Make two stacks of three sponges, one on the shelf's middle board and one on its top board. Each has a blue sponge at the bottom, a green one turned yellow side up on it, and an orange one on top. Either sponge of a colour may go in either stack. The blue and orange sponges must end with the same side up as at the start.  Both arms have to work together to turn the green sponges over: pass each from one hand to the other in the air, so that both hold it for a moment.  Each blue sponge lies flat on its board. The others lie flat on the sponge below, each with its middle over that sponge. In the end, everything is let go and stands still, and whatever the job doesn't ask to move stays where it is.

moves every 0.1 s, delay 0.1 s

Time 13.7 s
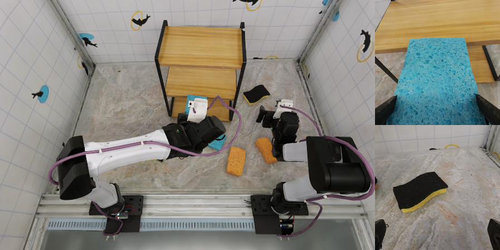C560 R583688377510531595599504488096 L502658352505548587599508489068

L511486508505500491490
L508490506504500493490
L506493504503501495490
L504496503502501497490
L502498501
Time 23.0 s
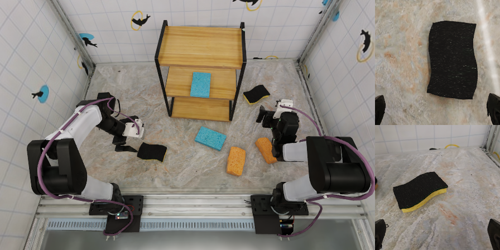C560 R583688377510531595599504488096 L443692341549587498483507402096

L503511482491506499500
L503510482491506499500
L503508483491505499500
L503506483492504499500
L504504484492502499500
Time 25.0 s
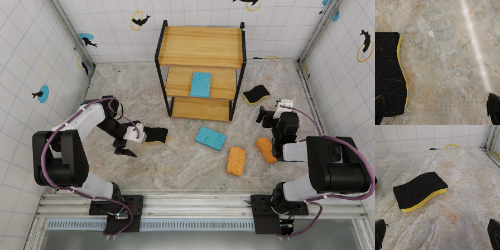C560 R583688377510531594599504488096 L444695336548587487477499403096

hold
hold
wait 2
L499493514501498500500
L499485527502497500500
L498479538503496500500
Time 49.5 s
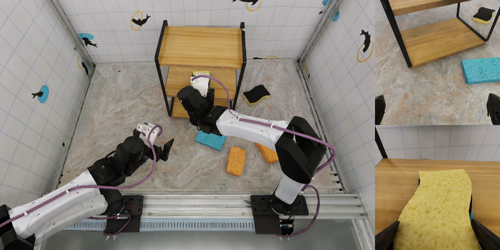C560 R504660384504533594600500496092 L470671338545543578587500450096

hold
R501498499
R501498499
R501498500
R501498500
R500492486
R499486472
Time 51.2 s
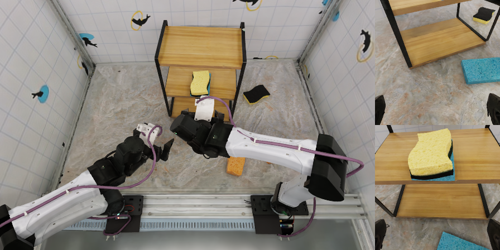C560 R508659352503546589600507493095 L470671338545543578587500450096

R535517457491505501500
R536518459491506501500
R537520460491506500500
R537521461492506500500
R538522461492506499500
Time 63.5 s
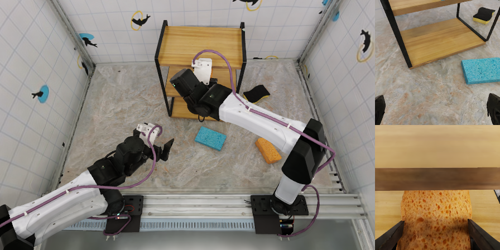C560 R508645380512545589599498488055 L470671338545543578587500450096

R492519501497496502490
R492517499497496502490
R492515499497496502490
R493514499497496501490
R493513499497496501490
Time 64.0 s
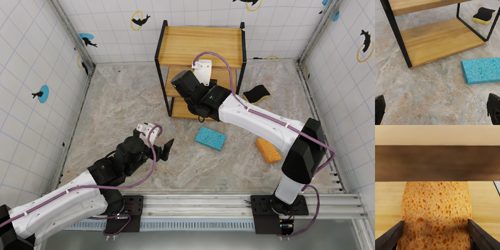C560 R507646380511545589599498488055 L470671338545543578587500450096

R493513499497497501490
R494513498497497501490
R494512499497497501490
R496508499498498501490
R497503499
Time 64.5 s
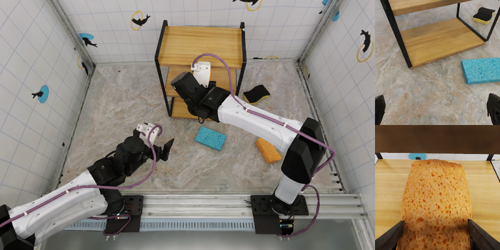C560 R506650380509547588600498491055 L470671338545543578587500450096

hold
hold
hold
hold
R500499500500500500540
R500499500500500500540
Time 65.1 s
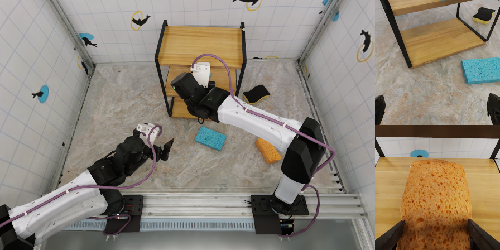C560 R506650380508548588600498491062 L470671338545543578587500450096

R500499500500500500531
hold
hold
hold
hold
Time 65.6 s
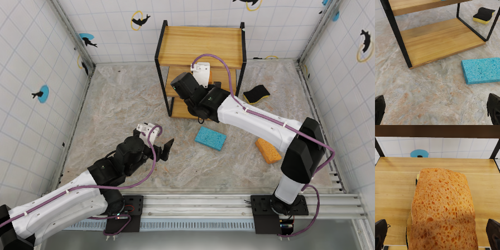C560 R506650380508548588600498491093 L470671338545543578587500450096

R499493486500498500500
R497487473500497501500
R498481462499496501500
R501479453499489502500
R507478451499483503500
R514489456498478503500
R510497462498474503500
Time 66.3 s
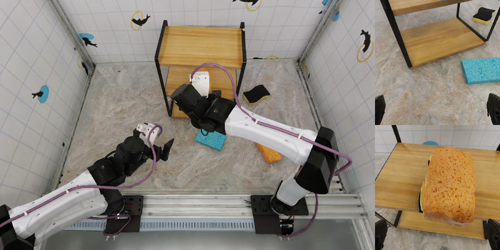C560 R506649363492551585600499510093 L470671338545543578587500450096

R509507468498472504500
R507512471498470505500
R510515477500471506500
R510515481502471507500
R508516484504472507500
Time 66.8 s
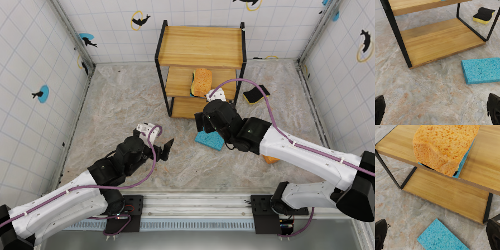C560 R514660353470558576593501536093 L470671338545543578587500450096

R505515486506472507500
R504514489507472508500
R504514490508472508500
R503512491509473508500
R501512491511472508500
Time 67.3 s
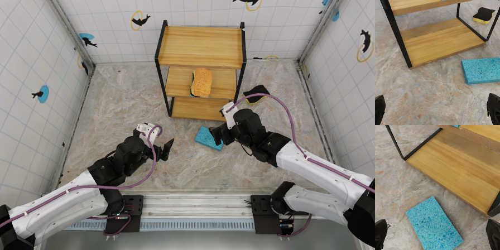C560 R524677349451559565582505557093 L470671338545543578587500450096

R500512492512472509500
R500510493512472509500
R496508494513473508500
R492506494513474507500
R491505494512476507500
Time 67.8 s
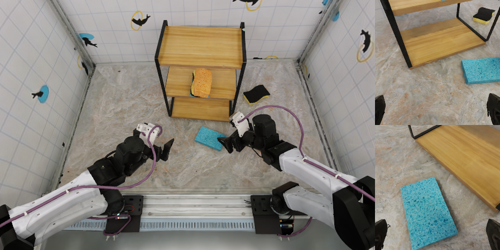C560 R530691348434554552565507576093 L470671338545543578587500450096

R491498495511480506500
R490495497511482506500
R490495497510484506500
R491499496508486505500
R493500496507488504500
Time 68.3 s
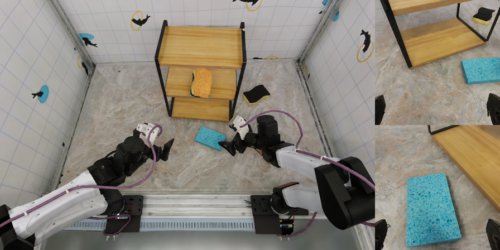C560 R529695347426550545554505584093 L470671338545543578587500450096

R493498496507489504500
R494498497506489504500
R495499497506490504500
R495499497505491503500
R495495497505492503500
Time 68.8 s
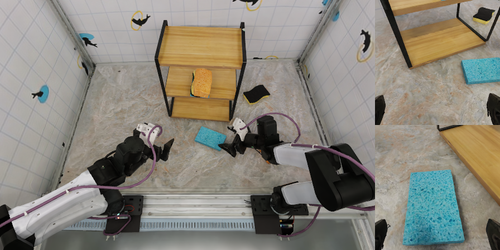C560 R528698347422548539547504588093 L470671338545543578587500450096

R495493496505493503500
R495491497504495504500
R496492498504495503500
R496493497503496503500
R496494497502496503500
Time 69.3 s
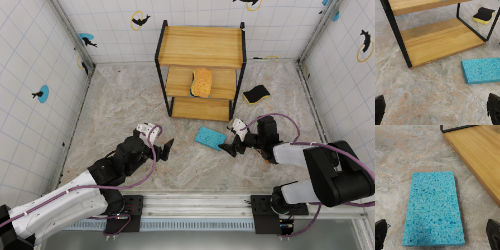C560 R528697347420546538544502590093 L470671338545543578587500450096

R497495498502497503500
R498496498501498502500
R499498498
hold
hold
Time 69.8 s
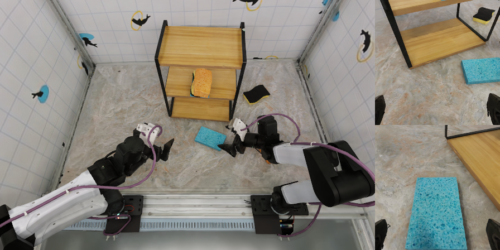C560 R527696347418544537542502591093 L470671338545543578587500450096

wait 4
R492509504
R485516508
R486517509
R488516510
R490511513503503500500
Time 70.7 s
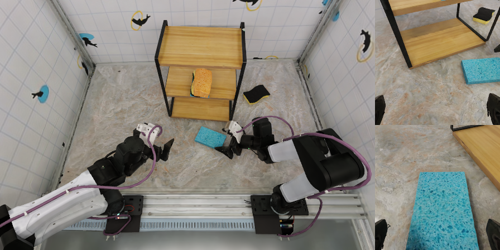C560 R523702347417545535540503592093 L470671338545543578587500450096

R490513512502503500500
R491511511502503500500
R494506511503503500500
R495505510503503500500
R496506509502503500500
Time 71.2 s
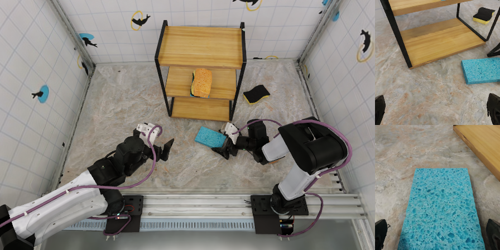C560 R521707348418544535540502592093 L470671338545543578587500450096

R497508508
R497509507
R497509507
R497506506
R498504506
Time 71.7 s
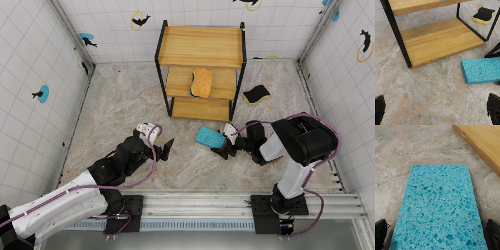C560 R520710349418544536540502591093 L470671338545543578587500450096

R498501506
R498502505
R499503504
R499504504
R499503504
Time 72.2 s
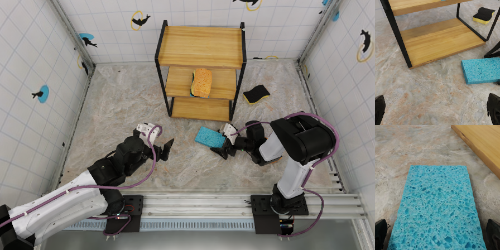C560 R520710349418544537541501591093 L470671338545543578587500450096

R499501504
R499500504
R500500503
hold
hold
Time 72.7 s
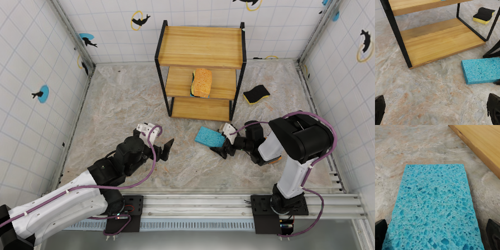C560 R520710350419544538543501591093 L470671338545543578587500450096

hold
R500500500500500500460
R500500500500500500460
R500500500500500500460
R500500499500499500460
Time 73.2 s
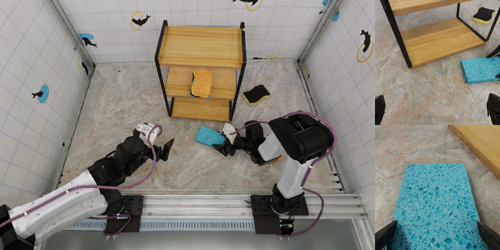C560 R520710350419544538543501590067 L470671338545543578587500450096

R500500500500499500460
R500500499500499500460
R499479498500506499490
R498457496500513499490
R496437493502518498490
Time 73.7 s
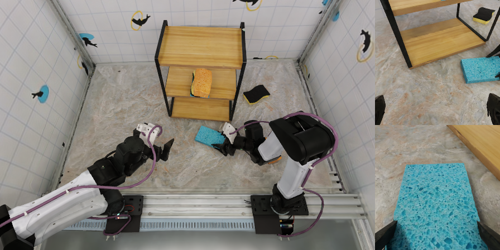C560 R518700351420542543546497589067 L470671338545543578587500450096

R498435490500522498490
R503451486494525496490
R505461487490527494490
R505458490491528493490
R506455491493529493490
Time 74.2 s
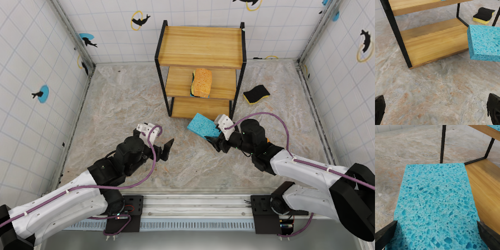C560 R511674344428539557560495580067 L470671338545543578587500450096

R508453491495530494490
R511452491496531494490
R512448494498531494490
R513443498499532495490
R513444504499532495490
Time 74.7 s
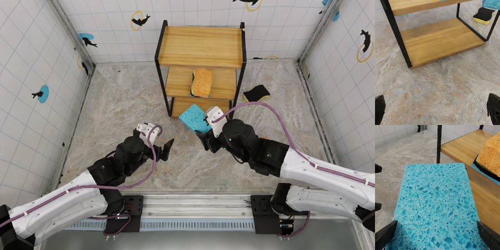C560 R503646338447542573580496560067 L470671338545543578587500450096

R513447507499532495490
R515448515499532496490
R516448520499531497490
R517451530499530498490
R517454535499529498490
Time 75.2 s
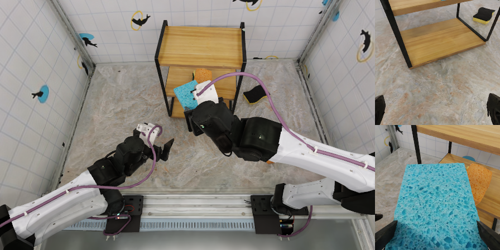C560 R499623343468542585593499536067 L470671338545543578587500450096

R518463545498528498490
R519470553498528497490
R521486539498521496490
R521498522498514494490
R521505505498508493490
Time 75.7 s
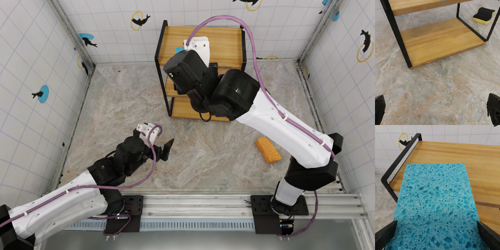C560 R498610360489544589599503511067 L470671338545543578587500450096

R517501502500506495490
R515499502501506496490
R514499503501506496490
R513498503502506497490
R512499503502505497490
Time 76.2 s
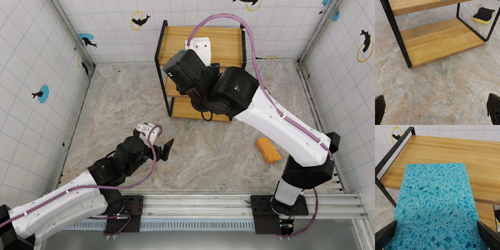C560 R500611360491545589600501509067 L470671338545543578587500450096

R511499503501504497490
R508500502501503498490
R505501501
hold
hold
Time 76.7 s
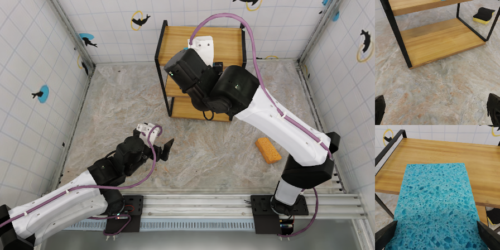C560 R503611361496544590600499505067 L470671338545543578587500450096

hold
hold
hold
R500497499
R500496499
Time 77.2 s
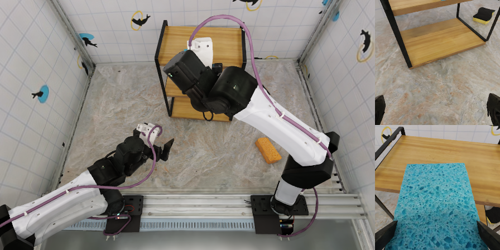C560 R503612361497544590600497505067 L470671338545543578587500450096

R500496499
R500502513
R501507527500501502490
R501511538
R496511542
R488515544499497501490
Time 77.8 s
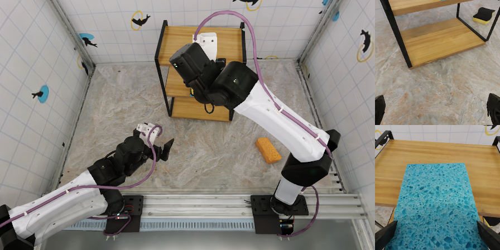C560 R508613372501543590600500499067 L470671338545543578587500450096

R483518544498496500490
R481518533498495500490
R481512529499495500490
R483505525500495502490
R485504527500495502490
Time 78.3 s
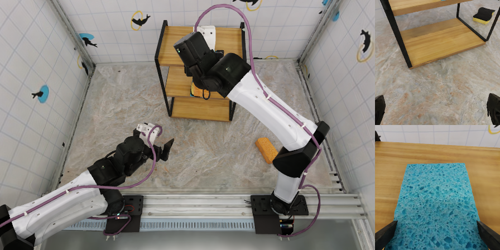C560 R507618382502545589600499498067 L470671338545543578587500450096

R486507526500495501490
R486507522500495500490
R485505519500495500490
R485504517500495501490
R486503513500496501490
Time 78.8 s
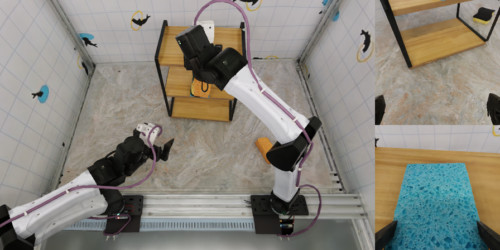C560 R506620389502545589600499499067 L470671338545543578587500450096

R487506511500496501490
R487509510500496501490
R487512510500496500490
R488515509499496500490
R489512507499496500490
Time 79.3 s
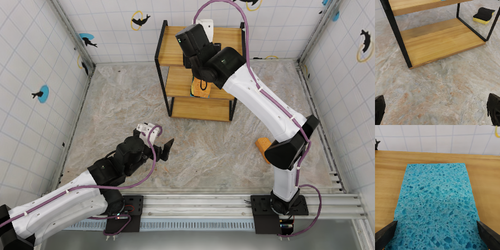C560 R505621391501545589600500499067 L470671338545543578587500450096

R490507506499496500490
R491504505500496501490
R491504505500497500490
R491504505500497500490
R492504504
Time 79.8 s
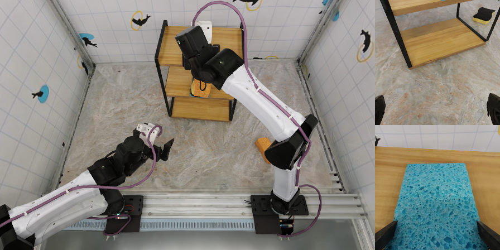C560 R505622392500545589600500500067 L470671338545543578587500450096

R493504503
R495505503
R496504502
R498502501
hold
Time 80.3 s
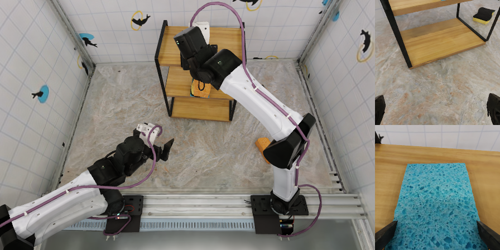C560 R503623393498545589600500502067 L470671338545543578587500450096

hold
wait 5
R500499500500500500530
R500499500500500500530
R501499500500500500525
hold
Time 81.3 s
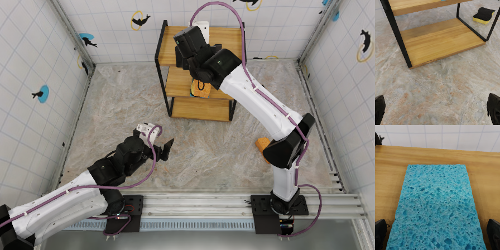C560 R503623393498545589600500502095 L470671338545543578587500450096

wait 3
R501495486
R501488472499499500500
R502482461
R507481450498496499500
R513480444497494499500
